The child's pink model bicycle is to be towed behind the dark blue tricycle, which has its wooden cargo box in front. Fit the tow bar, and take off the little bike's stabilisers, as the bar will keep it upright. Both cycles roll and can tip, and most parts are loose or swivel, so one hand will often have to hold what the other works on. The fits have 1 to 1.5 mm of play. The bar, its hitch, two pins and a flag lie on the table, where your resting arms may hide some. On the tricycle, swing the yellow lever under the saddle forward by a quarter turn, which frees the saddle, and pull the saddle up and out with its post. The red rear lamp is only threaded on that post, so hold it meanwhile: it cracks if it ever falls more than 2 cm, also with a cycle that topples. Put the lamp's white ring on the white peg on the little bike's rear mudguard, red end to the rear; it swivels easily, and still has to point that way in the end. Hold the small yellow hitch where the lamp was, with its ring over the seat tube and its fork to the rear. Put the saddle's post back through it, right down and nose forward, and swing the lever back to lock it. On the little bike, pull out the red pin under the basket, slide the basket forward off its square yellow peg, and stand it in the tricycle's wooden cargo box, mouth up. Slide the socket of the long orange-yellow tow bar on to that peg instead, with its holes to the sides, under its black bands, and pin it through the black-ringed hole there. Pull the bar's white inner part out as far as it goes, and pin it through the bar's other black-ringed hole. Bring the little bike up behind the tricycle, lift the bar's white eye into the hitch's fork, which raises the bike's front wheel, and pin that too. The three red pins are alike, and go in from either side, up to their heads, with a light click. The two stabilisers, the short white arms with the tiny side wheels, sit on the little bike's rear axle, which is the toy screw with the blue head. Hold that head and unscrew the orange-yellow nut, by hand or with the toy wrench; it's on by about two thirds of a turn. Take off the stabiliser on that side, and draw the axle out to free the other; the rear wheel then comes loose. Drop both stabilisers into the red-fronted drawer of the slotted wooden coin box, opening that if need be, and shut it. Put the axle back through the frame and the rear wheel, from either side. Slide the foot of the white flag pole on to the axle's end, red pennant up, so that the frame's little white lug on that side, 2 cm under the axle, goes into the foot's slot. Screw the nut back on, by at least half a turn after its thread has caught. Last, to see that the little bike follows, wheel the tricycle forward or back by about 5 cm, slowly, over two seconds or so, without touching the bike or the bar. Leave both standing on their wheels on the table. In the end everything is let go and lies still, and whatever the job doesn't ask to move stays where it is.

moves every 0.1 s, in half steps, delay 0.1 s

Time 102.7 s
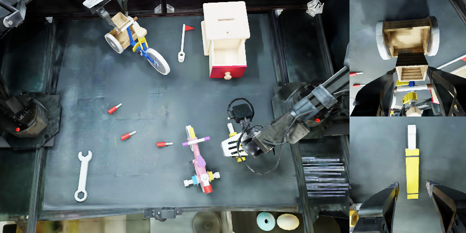C572 R548720294496599516597500524044 L450699399525594477570499571044

L500516502
L502514500
L500512500
L500508500
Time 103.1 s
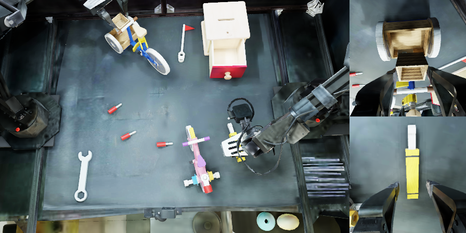C572 R548720294496599516597500524044 L450701399525594476570500572044

L500504500
hold
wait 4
R500514502 L500514500
R500530504 L500528502
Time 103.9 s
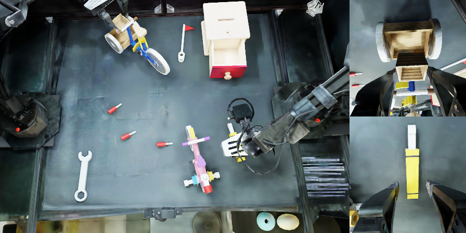C572 R548721294496599516597500524044 L450702399524594476569500572044

R502544508 L500538502
R500546510 L498540500500498500490
R500532510 L498540500
R500516508 L498538502
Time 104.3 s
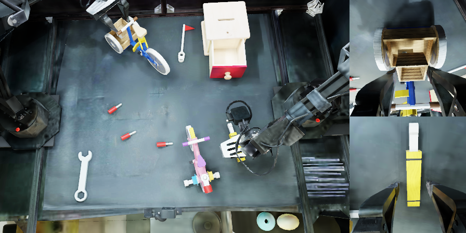C572 R548727294495599516597500525044 L450708399524594476568501574044

R502506508 L500524500
R502504506 L500510500
R502504506
R502504506
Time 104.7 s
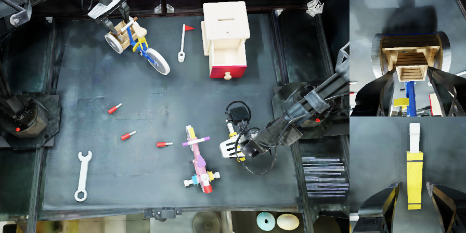C572 R548727295495599516597500525044 L450712399525594476567501574044

R500502506 L498500500502502500515
R502502504 L500502498500502500515
L500500500500502500513
hold
